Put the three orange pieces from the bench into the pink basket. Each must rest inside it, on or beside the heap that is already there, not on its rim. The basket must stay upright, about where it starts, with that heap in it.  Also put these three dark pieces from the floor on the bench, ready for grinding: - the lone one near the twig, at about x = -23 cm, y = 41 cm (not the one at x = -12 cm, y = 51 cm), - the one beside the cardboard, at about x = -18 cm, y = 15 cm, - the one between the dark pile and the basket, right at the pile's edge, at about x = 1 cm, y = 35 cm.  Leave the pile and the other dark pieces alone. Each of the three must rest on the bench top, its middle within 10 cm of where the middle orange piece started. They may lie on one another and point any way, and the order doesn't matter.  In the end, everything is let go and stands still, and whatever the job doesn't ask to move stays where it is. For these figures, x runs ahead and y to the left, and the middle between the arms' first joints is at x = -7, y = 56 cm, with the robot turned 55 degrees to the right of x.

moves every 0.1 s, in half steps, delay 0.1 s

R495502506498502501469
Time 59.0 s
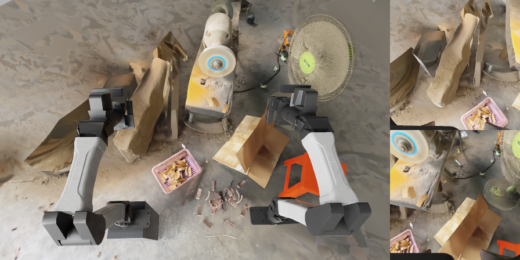C561 R583675364498564577600500502073 L432678358495568573600501505073

R493504511498502501469
R484510528495508504481
R473520542489512505500
R450540568483518507500
R437558580480524508500
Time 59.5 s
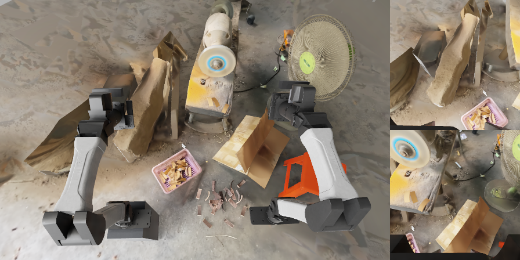C561 R579673370499564576600502499042 L432678358495568573600501505073

R417576591478530509500
R406586594480536508500
R394594591485540505500
R391600582489540504500
R392606569492540500500
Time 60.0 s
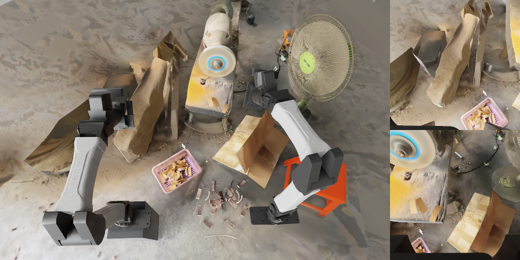C561 R557687389506573568599505486042 L432678358495568573600501505073

R396610564494540500500
R417608555497538497500
R435606545496534495500
R469596535496528493500
R494586533494524494500
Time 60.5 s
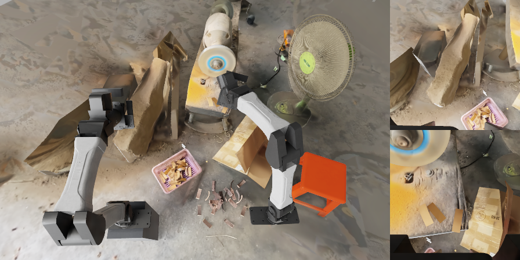C561 R538704400517574566595505469042 L432678358495568573600501505073

R512574526494518494500
R517566520492514494500
R516556512492510494500
R516550510492508494500
R518544505492508494500
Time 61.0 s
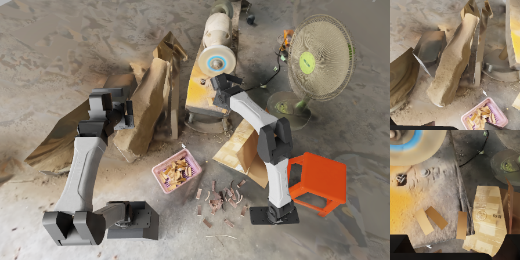C561 R537710404521574564593504464042 L432678358495568573600501505073

R518542503492506494500
R516542499492506494500
R516542499492506494500
R516542499492506494500
R516542499492506494500
R514538498492504494500
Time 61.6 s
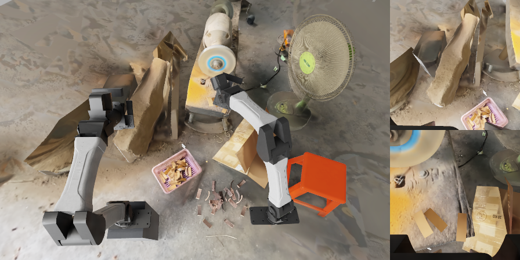C561 R538712404523574563593503463042 L432678358495568573600501505073

R510526497494502495500
R505510496
R501500496
R501498496
R501498496
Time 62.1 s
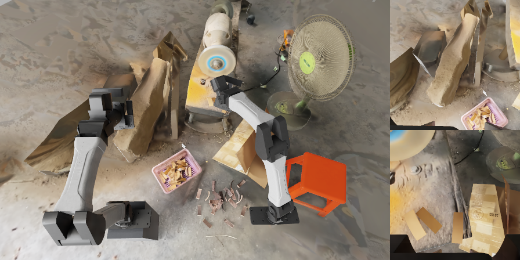C561 R540716405525575562592501462042 L432678358495568573600501505073

R501500496
R499500496
R501500496
R501498496
R501500496
R501500496
R501500496
R502508499497500499500
R503516501496502499500
R505530511495504497500
R510546520493504498500
R515558529493506498500
R521564533493508498500
R517552535496508499500
R513540534498506501500
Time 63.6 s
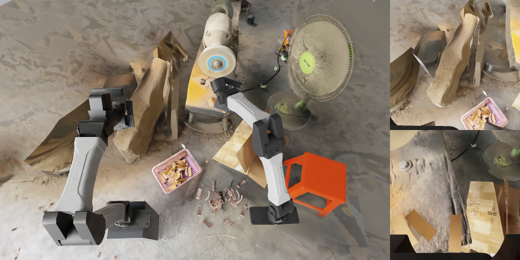C561 R542724408528577558591497459042 L432678358495568573600501505073

R506528527
R505524522500504500500
R503518518
R503512516
R504510513
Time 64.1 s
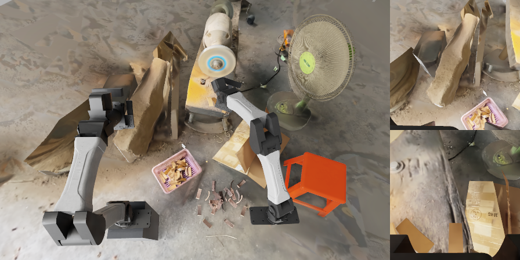C561 R543728411529577557590497457042 L432678358495568573600501505073

R504508511
R504508507
R504512505
R504512505
R504510505
